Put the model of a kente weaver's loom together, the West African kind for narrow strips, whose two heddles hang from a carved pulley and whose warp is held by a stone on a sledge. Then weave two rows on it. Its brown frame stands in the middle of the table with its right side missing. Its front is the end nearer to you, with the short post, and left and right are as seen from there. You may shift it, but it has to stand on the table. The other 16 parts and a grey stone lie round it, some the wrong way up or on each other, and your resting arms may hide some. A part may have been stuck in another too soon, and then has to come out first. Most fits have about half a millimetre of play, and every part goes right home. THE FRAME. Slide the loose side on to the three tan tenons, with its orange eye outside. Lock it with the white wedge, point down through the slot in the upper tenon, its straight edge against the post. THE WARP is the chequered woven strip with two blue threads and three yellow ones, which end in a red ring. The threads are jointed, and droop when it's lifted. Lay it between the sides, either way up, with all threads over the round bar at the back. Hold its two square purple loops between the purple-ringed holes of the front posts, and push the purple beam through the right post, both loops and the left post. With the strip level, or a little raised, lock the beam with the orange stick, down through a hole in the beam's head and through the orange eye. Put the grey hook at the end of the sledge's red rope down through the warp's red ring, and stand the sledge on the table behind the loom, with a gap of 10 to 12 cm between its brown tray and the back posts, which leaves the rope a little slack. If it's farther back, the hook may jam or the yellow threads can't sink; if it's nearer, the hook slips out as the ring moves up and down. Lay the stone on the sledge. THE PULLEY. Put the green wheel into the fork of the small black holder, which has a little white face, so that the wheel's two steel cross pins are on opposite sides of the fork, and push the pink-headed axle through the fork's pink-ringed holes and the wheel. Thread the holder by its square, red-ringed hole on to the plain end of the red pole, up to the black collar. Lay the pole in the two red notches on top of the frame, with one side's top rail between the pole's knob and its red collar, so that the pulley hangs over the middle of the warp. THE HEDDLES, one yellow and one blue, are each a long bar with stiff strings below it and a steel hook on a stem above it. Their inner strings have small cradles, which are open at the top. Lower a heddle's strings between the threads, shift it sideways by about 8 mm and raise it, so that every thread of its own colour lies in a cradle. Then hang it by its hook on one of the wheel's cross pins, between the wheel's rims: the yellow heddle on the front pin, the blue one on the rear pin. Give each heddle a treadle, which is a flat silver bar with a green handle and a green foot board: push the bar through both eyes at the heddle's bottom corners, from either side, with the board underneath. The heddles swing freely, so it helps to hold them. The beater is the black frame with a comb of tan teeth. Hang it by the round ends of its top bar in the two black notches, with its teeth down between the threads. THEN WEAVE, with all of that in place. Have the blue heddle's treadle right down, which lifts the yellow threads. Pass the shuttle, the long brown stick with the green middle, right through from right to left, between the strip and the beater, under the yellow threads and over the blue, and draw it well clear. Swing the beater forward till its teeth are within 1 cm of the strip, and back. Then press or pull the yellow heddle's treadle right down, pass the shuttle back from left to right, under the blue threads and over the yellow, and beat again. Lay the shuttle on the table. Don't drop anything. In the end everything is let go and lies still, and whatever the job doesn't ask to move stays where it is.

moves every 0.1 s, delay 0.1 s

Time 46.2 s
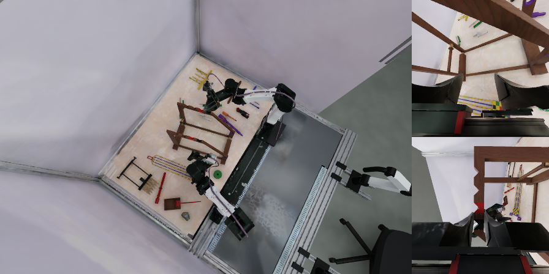C574 R496751361412499453500600498025 L492789310515537592582547468080

hold
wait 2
R498500497
R497500495
R498500495
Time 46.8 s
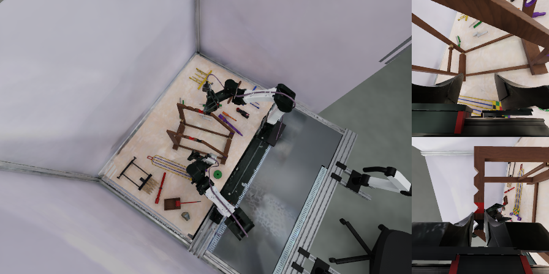C574 R495751359412499453500600499025 L492789310515537592582547468080

R498500498
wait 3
R498500498
R498500496
R498500496
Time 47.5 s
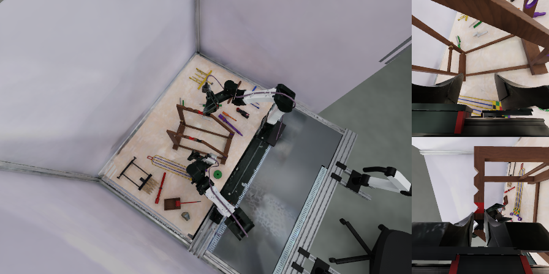C574 R495751358412499453500600499025 L492789310515537592582547468080

hold
hold
hold
R500500502
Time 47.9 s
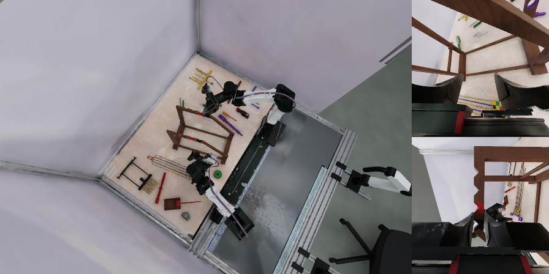C574 R495751357412499453500600499025 L492789310515537592582547468080

hold
hold
R499500499
R498500496
R498500496
R499500497
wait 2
